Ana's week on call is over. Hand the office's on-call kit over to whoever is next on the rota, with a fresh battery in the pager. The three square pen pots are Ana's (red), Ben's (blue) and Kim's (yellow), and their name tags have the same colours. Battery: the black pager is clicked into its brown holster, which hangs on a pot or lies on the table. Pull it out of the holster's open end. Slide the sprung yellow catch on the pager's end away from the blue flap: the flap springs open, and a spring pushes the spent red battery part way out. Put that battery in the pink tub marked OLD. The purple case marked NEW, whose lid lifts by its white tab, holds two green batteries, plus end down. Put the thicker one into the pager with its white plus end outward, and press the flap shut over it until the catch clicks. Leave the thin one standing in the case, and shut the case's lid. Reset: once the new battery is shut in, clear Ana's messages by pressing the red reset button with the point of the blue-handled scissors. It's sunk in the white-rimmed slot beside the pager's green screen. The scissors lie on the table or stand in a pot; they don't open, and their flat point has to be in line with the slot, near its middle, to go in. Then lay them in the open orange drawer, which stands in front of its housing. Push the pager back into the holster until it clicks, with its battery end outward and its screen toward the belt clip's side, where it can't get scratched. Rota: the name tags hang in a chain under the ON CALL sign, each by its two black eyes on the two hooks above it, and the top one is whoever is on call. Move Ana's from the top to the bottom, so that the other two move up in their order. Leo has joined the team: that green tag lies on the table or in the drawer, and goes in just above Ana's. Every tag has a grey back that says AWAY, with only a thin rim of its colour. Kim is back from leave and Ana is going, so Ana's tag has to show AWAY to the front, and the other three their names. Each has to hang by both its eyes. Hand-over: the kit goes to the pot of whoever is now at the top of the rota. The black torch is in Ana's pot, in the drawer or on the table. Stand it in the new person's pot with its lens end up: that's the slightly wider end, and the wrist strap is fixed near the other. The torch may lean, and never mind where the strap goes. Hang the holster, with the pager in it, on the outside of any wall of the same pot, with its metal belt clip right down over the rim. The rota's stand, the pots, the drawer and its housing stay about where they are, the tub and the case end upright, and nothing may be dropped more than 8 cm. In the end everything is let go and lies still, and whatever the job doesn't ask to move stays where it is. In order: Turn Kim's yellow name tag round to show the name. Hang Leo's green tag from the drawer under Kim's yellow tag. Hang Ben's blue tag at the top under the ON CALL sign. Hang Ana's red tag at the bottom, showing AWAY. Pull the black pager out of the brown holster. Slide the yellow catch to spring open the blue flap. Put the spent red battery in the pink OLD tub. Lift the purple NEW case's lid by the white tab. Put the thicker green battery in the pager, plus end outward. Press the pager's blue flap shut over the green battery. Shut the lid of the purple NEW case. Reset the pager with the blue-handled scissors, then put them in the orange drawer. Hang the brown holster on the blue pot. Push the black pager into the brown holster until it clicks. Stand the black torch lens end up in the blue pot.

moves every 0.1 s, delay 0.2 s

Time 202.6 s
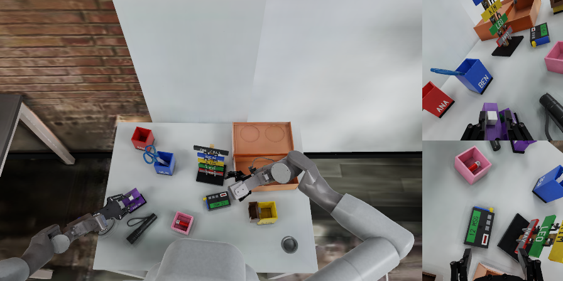C563 R521771340436577501460465584070e618707281 L431780328576528558538554425028e367697246

R523502515503496514500 L507516490518507514500
R521502514502496512500 L505515493517507513500
R515501510501497509500 L502512496512504510500
R510502507501499505500 L501509497507502506500
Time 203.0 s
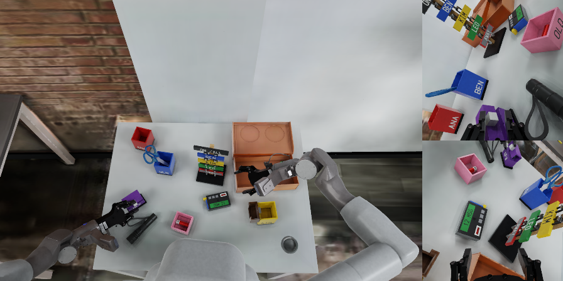C563 R530770345421561498461452579070e619709277 L434785325576528558515580442028e367700246

R504501503 L500505497503501502500
R501501501 L500503498
R500500501 L500503499
L500503498
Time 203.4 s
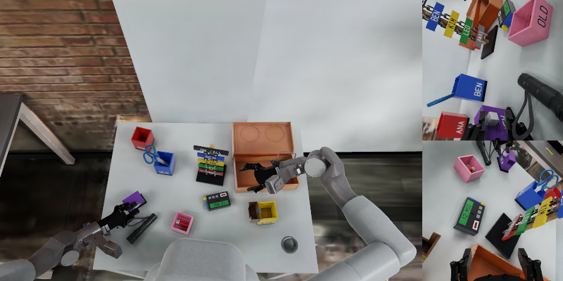C563 R532771346418557498463450578070e619711278 L434786324576528559510584447028e367701247

L500503498
L500503498
L499503498
L499503498
L500503498
L500503498
L499503498
L499503498
L500503498
L499501499497499499500
L499499500494499497500
L492496494495499497500
L486493490496499498500
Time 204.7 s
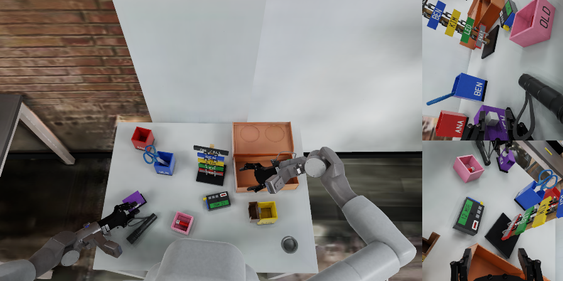C563 R532770347418557498463450578070e618711278 L434786324576528558513582444028e367700246

L480489485494494495500
L477486482492490493500
L483483490485486487500
L489478502480482482500
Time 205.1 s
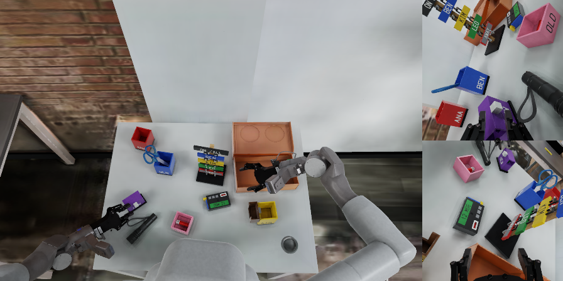C563 R532770347418557498463450578070e618711278 L426781320572527564528573438028e367693244

L500477514480484481500
L506479522481487481500
L511479529483489481500
L513481531483489481500
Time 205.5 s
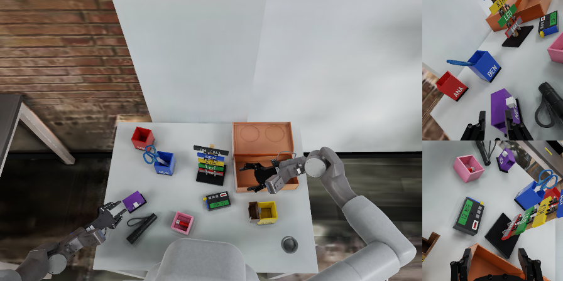C563 R532770347418557498463450578070e618711278 L425773327563529572560540431028e368686242

L515483536481488480500
L517483539480488480500
L520483542481488479500
L522485542480487479500
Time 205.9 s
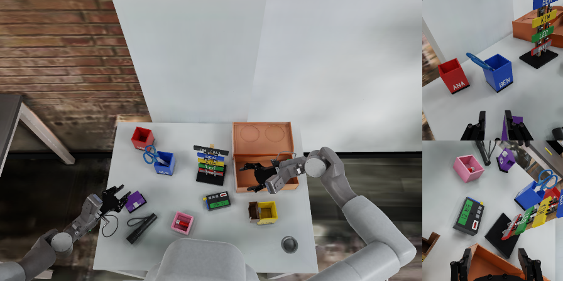C563 R532770347418557498463450578070e618711278 L429768342557534575580499440028e368687243

L521489539479486479500
L520489536480486480500
L517493530481486483500
L514495525482487485500
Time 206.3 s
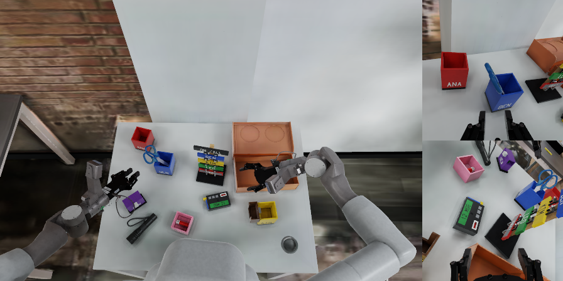C563 R532770347418557498463450578070e618711278 L435766355552542574584462462028e367695246

L509497516488491490500
L506497511493495494500
L502499506496497497500
L500498504
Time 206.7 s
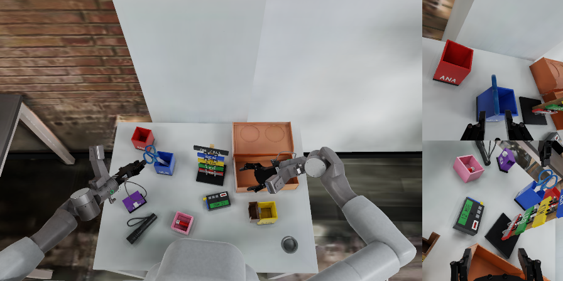C563 R532770347418557498463450578070e618711278 L439766362549549572581443485028e367703250

hold
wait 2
L506504507
L511508513500500498500
L510505509
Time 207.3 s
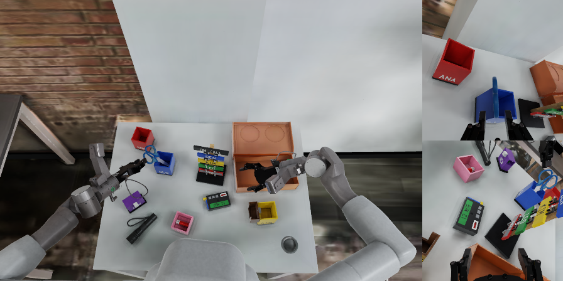C563 R532770347418557498463450578070e618711278 L441767365548549572580442486028e368706252

L506505509
L506507510
L507507509
L504504505
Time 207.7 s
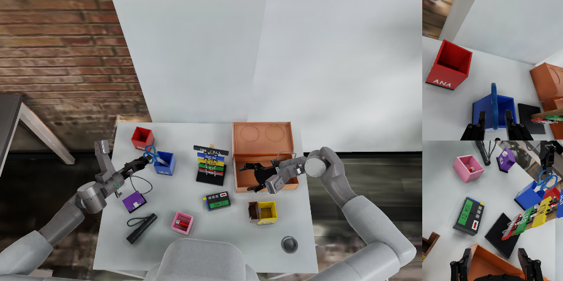C563 R532770347418557498463450578070e618711278 L443769368549548572579441485028e369711255

L503504504
L503504505
L504505505
L504504505
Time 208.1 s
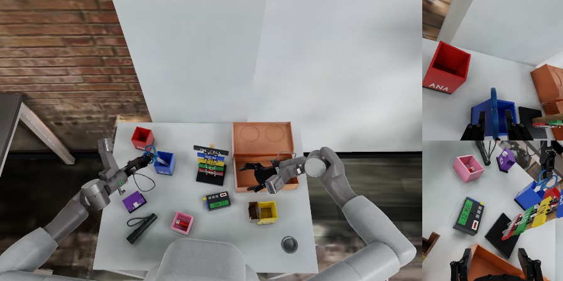C563 R532770347418557498463450578070e618711278 L445770371549548572579441485028e370715258

L504505505
L504504504
L502503502
hold
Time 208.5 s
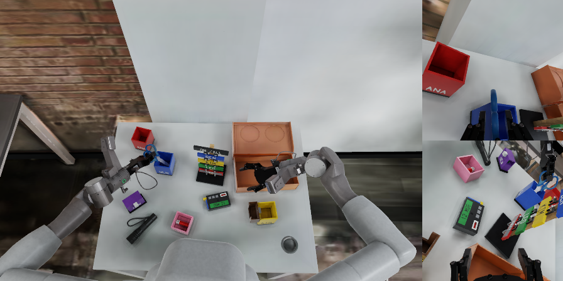C563 R532770347418557498463450578070e618711278 L446772373549548572579441485028e371717259

hold
hold
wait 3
L500500500500500500472
L500500500500500500472
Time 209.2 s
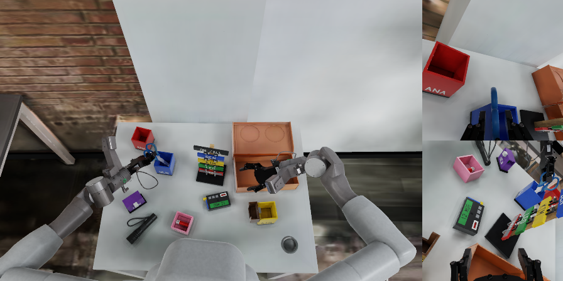C563 R532770347418557498463450578070e618711278 L446772373549548572579441485028e371718260

L500500500500500500483
L501500500500500500493
L501500500500500500493
L501500500500500500493
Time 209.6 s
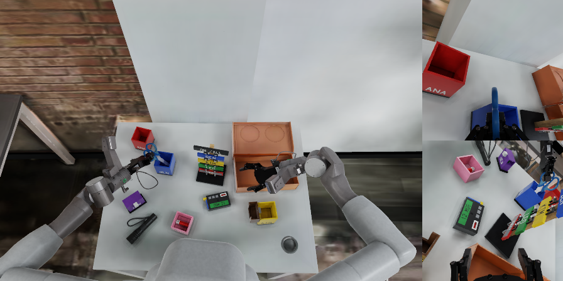C563 R532770347418557498463450578070e618711278 L446772373549549572579441486008e371717259

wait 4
L497491500
L494482501
L488469504
L485462505
L484459506
L484460506
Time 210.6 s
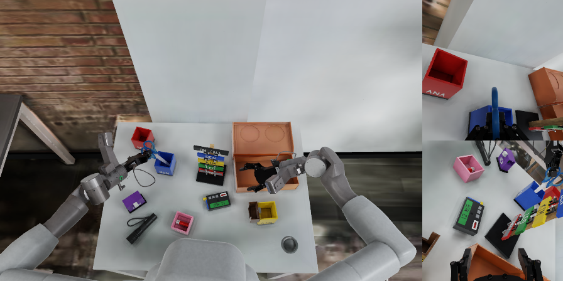C563 R532770347418557498463450578070e618711278 L443761373550549572579440486008e369713258

L487460503503504505493
L491461501505508509493
L512464490506516509492
L532468480507522508493
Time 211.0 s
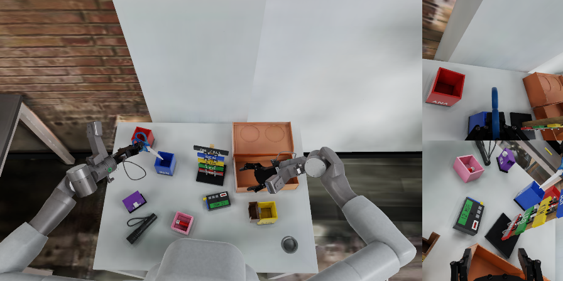C563 R532770347418557498463450578070e618711278 L440748373551551570582446479008e368709256

L543475475507522505492
L546479474506520503492
L548486473505520502493
L550487474506520502493
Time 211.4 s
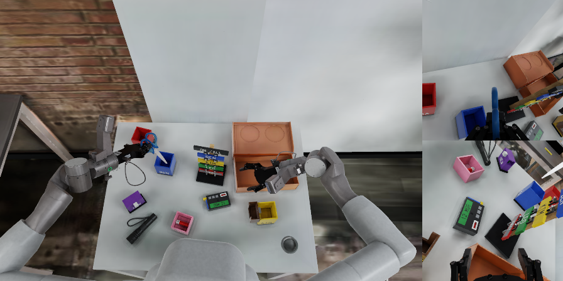C563 R532770347418557498463450578070e618711278 L457738362568550554574457448008e369709259

L551493474506519502492e509521520
L552496474506519502492e512524523
L552502474506518502492
L551505476507517503493
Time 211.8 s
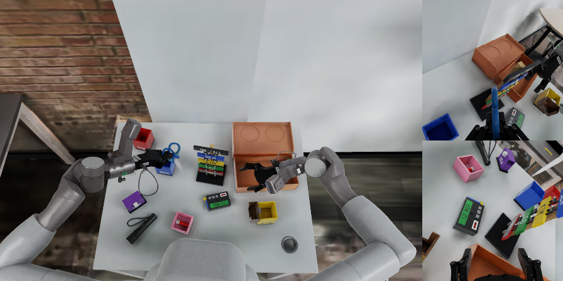C563 R532770347418557498463450578070e618711278 L475736353577549540560464428008e372715266

L551512476507517504492
L551516477508517504492
L549524480510516506492
L546529482511515506492
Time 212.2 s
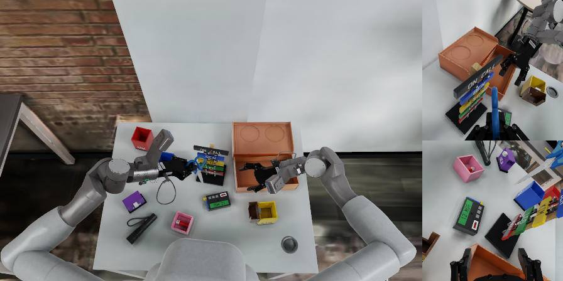C563 R532770347418557498463450578070e618711278 L498742344582551526541480411008e380724278

L539532486510513506493
L532534490510510506492
L522525494507507505492
L514518495504504503493
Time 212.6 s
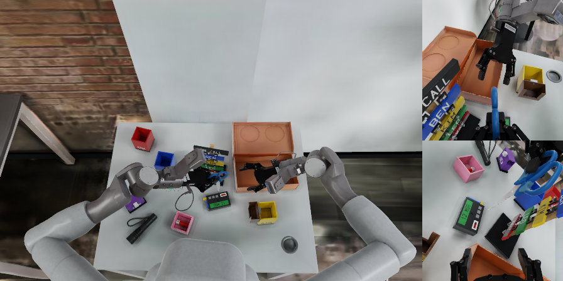C563 R532770347418557498463450578070e618711278 L511754340581555521527497404008e387729285

L505507500e505506502
L501503500
hold
hold
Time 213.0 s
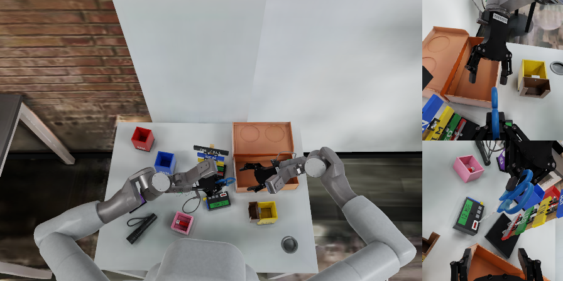C563 R532770347418557498463450578070e618711278 L515758338580556520524501403008e390731288

hold
L499503501
L499506501500501499492
L499506500
L498508500
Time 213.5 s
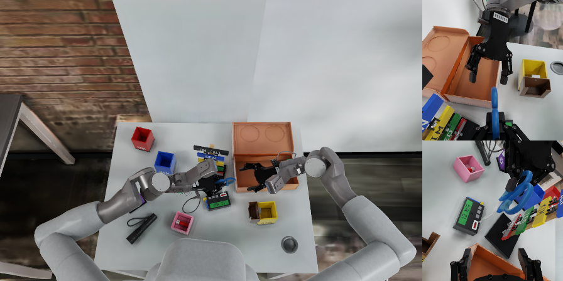C563 R532770347418557498463450578070e618711278 L515759338581555520523501403008e390731287

L498508500499500499492
L498507500
L498505501
L499502500
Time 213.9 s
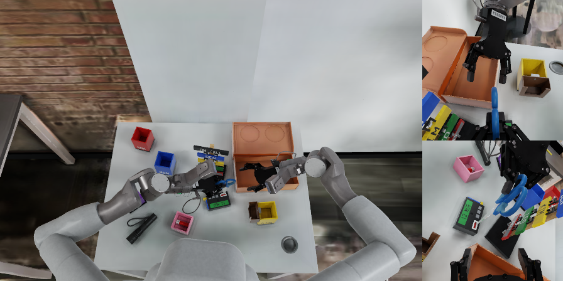C563 R532770347418557498463450578070e618711278 L515761338582555519523500403008e389732287

hold
hold
L499503500
L499506500
L499507500
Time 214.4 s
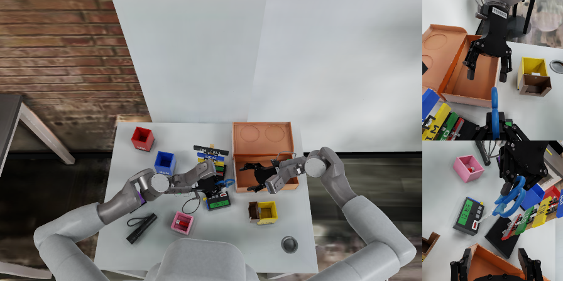C563 R532770347418557498463450578070e618711278 L515762338582554519523500403008e389732286

L499505500
L499503501
L499503502
L499503502
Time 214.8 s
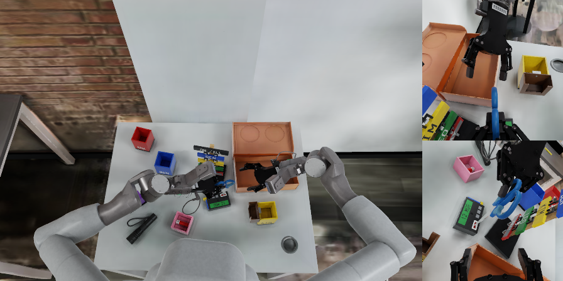C563 R532770347418557498463450578070e618711278 L514764338582555519523500403008e389732286

L500502501
L500504500
L500506499
L500505499
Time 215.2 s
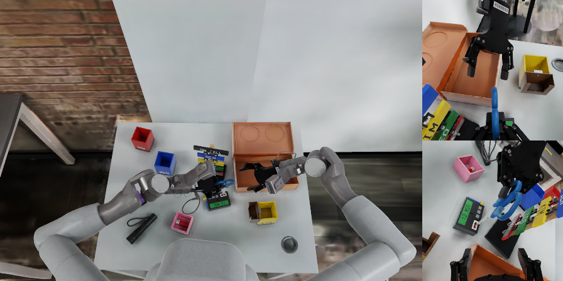C563 R532770347418557498463450578070e618711278 L514764339582555519523500403008e389732286

L499504500
L499504500
L499504500
L499504500
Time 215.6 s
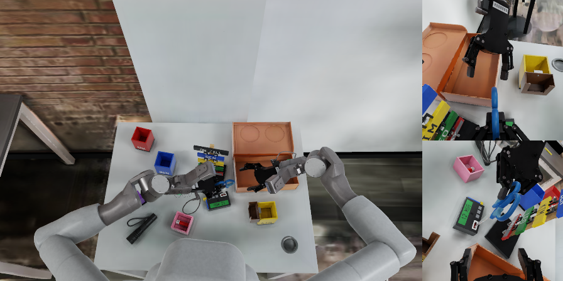C563 R532770347418557498463450578070e619710277 L515765339582554519523500403008e389732286

L499504500
L499504499
L499504499
L499504500
L499504499
L499504499
L499504499
L499504499
R503498500500501500500 L499499499
R507496499500502499500 L499493500
R512493500500504498500 L499484500
R515490500500505498500 L500476500501501501492
R516490500501505498500 L501472499512509501492
R516491501501505498500 L502471498522517501492
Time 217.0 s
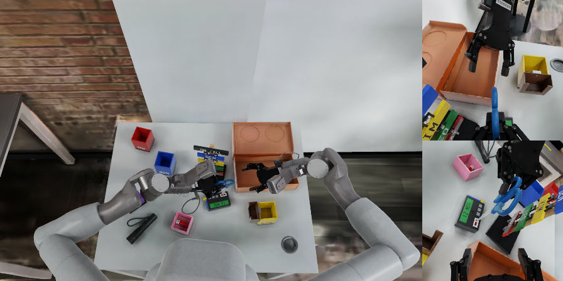C563 R537768346419559502466451580070e621709274 L514760338581555518520502402008e389730287

R516491502501505498500 L502476498525519502492
R516490501501505498500 L504478498525520503492
R517490501501506498500 L507482498524520505492
R517491502501506498500 L509484501524519506492
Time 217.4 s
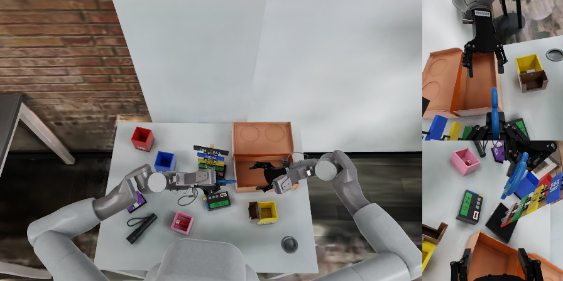C563 R543765346422561508470451582070e623706268 L516752337583553513492536407008e388723291

R517491502502505498500 L514486500523519507492
R516491502502505499500 L516489500523519508492
R516492503502506499500 L519493501523520509492e520490522
R517493503502506499500 L521496502523519510492e524490523
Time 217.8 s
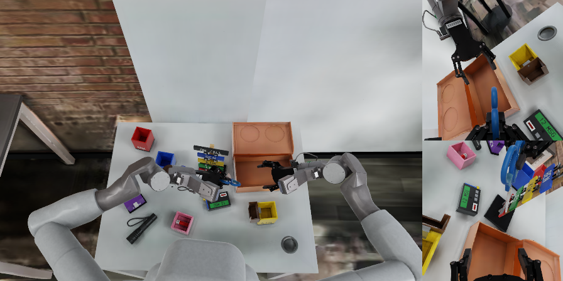C563 R548763347424563514474451583070e625705264 L520748337581558510467559426008e392718296

R517493503502505499500 L524499503523518511492
R517493503503506499500 L526503503523519513492
R516494503503506499500 L528507504522519514492
R515495502502505499500 L529510506522518514492
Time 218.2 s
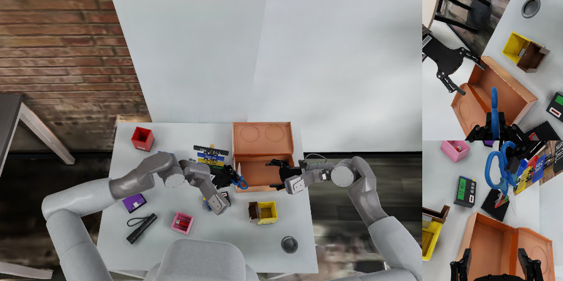C563 R555760348426563521480449583070e626703258 L528750338572568510440570461008e403713306

R511496501501504499500 L529514507521518514492
R508497500 L529517507520519515492
R504498500 L527520510520519516492
R502499501 L525521511519520515492
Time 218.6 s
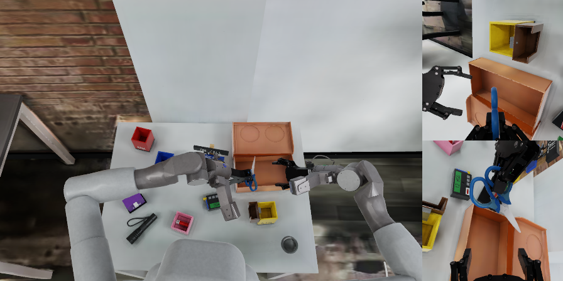C563 R559759348428564526484448584070e627702255 L541758342558580516419558506008e421706315

R501499501 L519522512518521514492
R501499501 L514521514517522514492
L505518515515524513492
L500515515513526512492e520496501
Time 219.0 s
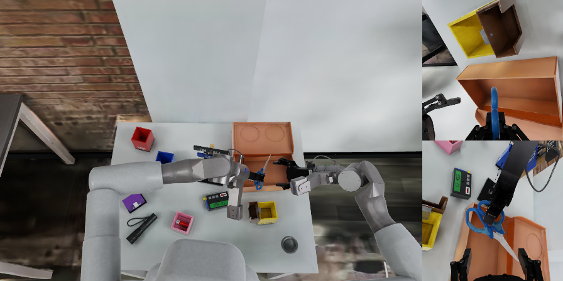C563 R559759348428564526484448584070e627702254 L547767346548585521416537540008e434702318

L491511515510524510492e510498500
L488508511507522508492
L488503509505516505492
L492499506503510503493
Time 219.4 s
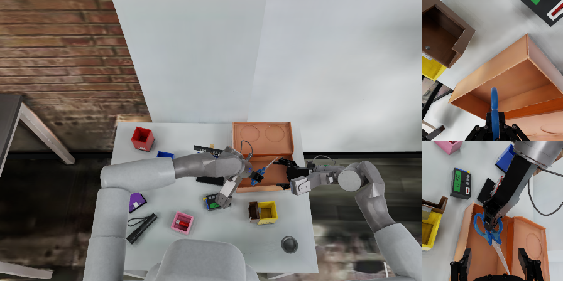C563 R559759348428564526484448584070e627702254 L544773352542589518435516574008e440699318

L496498503501505501493
L498498502
L499498501
L500498500
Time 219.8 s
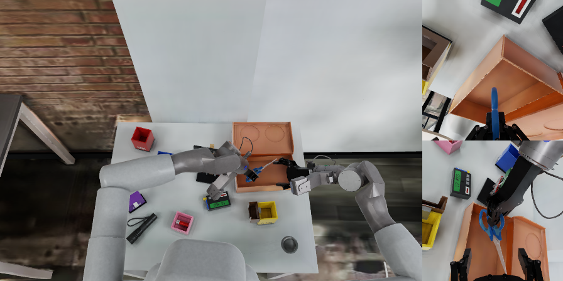C563 R559759348428564526484447584070e627702254 L543773353541590516440514579008e440698318

L500497500
L500497500
L500498500
L500498500
L500497500
L500497500
L500497500
L500497500
L500498500
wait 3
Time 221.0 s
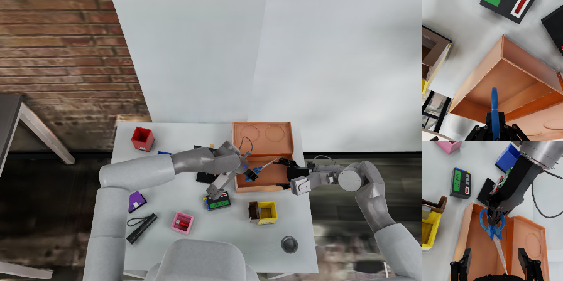C563 R559759348428564526484447584070e627702254 L543773353541590516440514579008e440699318

L501510501
L501520501
L501519499
L502516498
L502515500
L501515499
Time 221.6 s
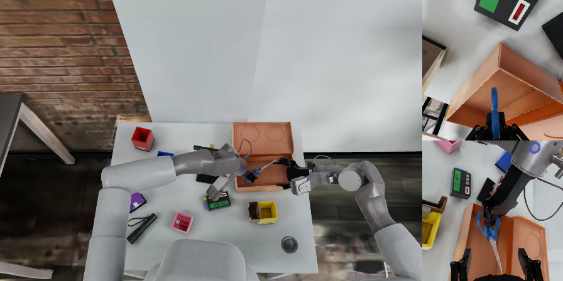C563 R559759348428564526484447584070e627702254 L543780354541589517440513579008e441702318

L502512499
L502509499
L502509499
L501508499
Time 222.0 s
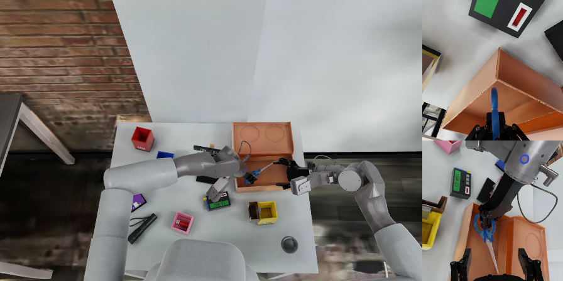C563 R559759348428564526484447584070e627702254 L543784354541590517440513579008e442704318

L501509498
L501509499
L502506499
L502503499
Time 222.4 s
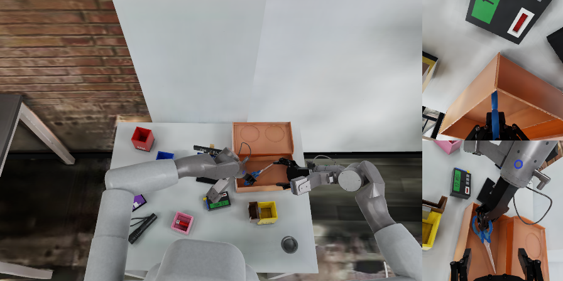C563 R559759348428564526484447584070e627702254 L543787354541590517440513579008e442705318

L502501499e500506499
L501501499
L501501498
hold
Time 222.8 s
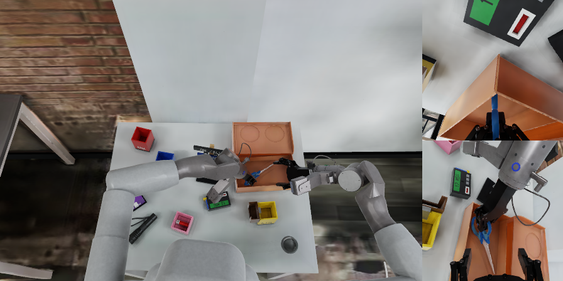C563 R559759348428564526484447584070e627702254 L543787354542589516440513579008e443706317

hold
L500501499500500500517
L500501499500500500517
L500501499500500500514
hold
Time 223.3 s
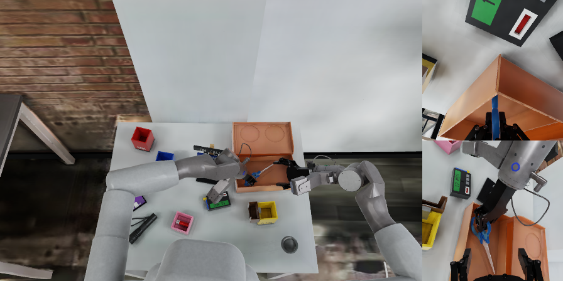C563 R559759348428564526484447584070e627702254 L543787354541589517440513579022e442707317

hold
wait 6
L499493500
L498486500
L497476500
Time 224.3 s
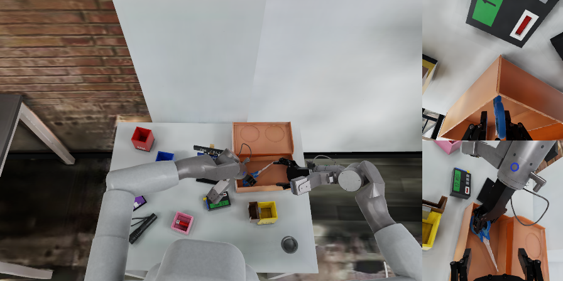C563 R559759348428564526484447584070e627702254 L543787353541590516440514579023e442706318

L496470500
L497467498
L497466497
L501473475498497497500
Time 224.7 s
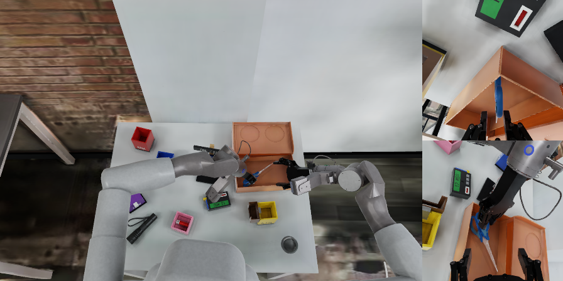C563 R559759348428564526484447584070e627702254 L541777353541590516439514578023e439702318

L505480456496493495500
L506488442493492493500
L505490441491491492500
L501493440485487490500
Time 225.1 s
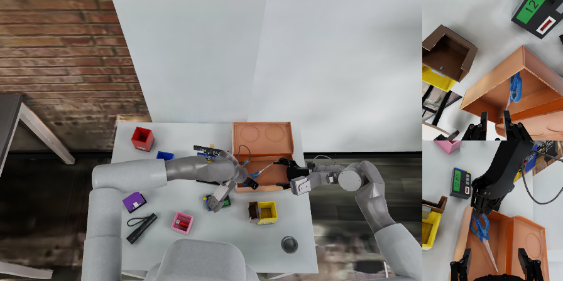C563 R559759348428564526484447584070e627702254 L543768338546588515433522571023e433701317

L499494440481484488500
L493499450476482487500
L490501458473481487500
L487504473471480487500
